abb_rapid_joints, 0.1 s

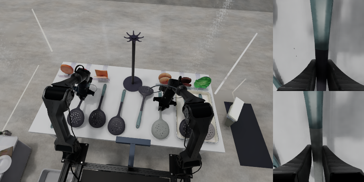R joints 15 112 -74 15 67 7, 304 -172 55, -24 20 -95, -2 -98 -20, 14. L joints -1 111 -72 14 66 -5, 319 345 56, -20 23 -95, -6 -97 -23, 14. Camera -133 -40 913, 54 4 -84, 11 -99 3
T_ROB_R: MoveAbsJ [15.4,112.2,-73.5,14.8,67.1,6.6], vmax, fine, tool0;
T_ROB_R: g_MoveTo 14.1;
T_ROB_L: MoveAbsJ [-0.9,111.4,-71.5,13.7,66.1,-5.3], vmax, fine, tool0;
T_ROB_L: g_MoveTo 13.8;

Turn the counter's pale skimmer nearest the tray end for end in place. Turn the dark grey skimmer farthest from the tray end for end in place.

T_ROB_R: MoveAbsJ [24.7,103.8,-68.3,12.6,65.8,-5.1], vmax, fine, tool0;
T_ROB_R: g_MoveTo 0.0;
T_ROB_L: MoveAbsJ [5.5,104.2,-60.7,3.4,66.0,-13.9], vmax, fine, tool0;
T_ROB_L: g_MoveTo 0.0;
